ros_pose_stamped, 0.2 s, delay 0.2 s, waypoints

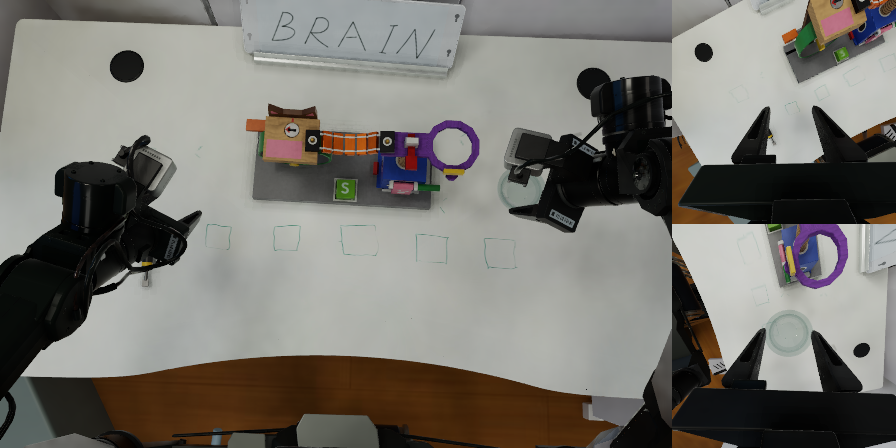R 378 -227 205, 13 39 -91, 95 -32 0, 64. L 339 228 205, 51 -25 -83, -43 -90 0, 60. Camera 195 14 951, 17 1 -99, 3 -100 0
right_pose: {position: {x: 0.3783, y: -0.2270, z: 0.2052}, orientation: {x: -0.794, y: -0.571, z: -0.169, w: 0.124}}
right_gripper: {position: 0.0636}
left_pose: {position: {x: 0.3386, y: 0.2279, z: 0.2053}, orientation: {x: 0.932, y: -0.212, z: 0.287, w: 0.067}}
left_gripper: {position: 0.0595}

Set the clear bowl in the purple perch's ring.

right_pose: {position: {x: 0.4176, y: -0.2057, z: 0.2452}, orientation: {x: -0.865, y: -0.455, z: -0.190, w: 0.094}}
right_gripper: {position: 0.0232}
left_pose: {position: {x: 0.3393, y: 0.2272, z: 0.2056}, orientation: {x: 0.932, y: -0.212, z: 0.287, w: 0.068}}
left_gripper: {position: 0.0601}
